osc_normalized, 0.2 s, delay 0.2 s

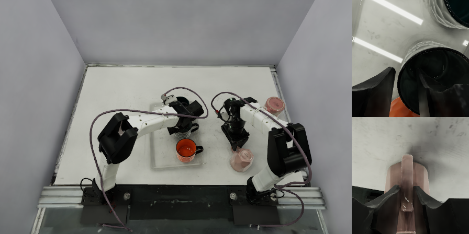R 204 -254 71, -9 -4 -100, 40 -92 1, 15. L 299 23 77, 51 25 -82, 44 -90 0, 29. Camera -175 8 962, 51 1 -86, 0 -100 -1

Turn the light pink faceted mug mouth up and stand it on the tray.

[0.004, 0.011, 0.099, 0.003, -0.038, 0.014, 1.00, -0.003, 0.003, 0.128, -0.012, 0.024, -0.007, 0.28]
